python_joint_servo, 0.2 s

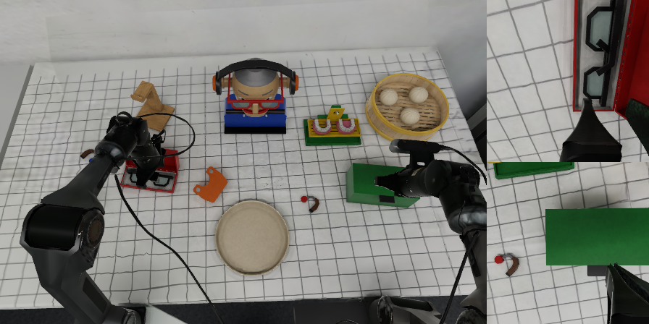R joints -11 75 -49 2 50 -4, 275 -347 139, 31 -4 -95, -14 -99 0, 0. L joints -8 109 -79 1 62 -87, 369 248 68, 1 1 -100, 98 -22 0, 39. Camera 4 3 857, 44 1 -90, -3 -100 -3
right.servo_j([-0.187, 1.302, -0.854, 0.038, 0.877, -0.070])
right.gripper.move(0.000)
left.servo_j([-0.143, 1.903, -1.375, 0.021, 1.076, -1.514])
left.gripper.move(0.039)

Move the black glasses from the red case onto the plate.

left.servo_j([-0.130, 1.922, -1.359, 0.017, 1.052, -1.527])
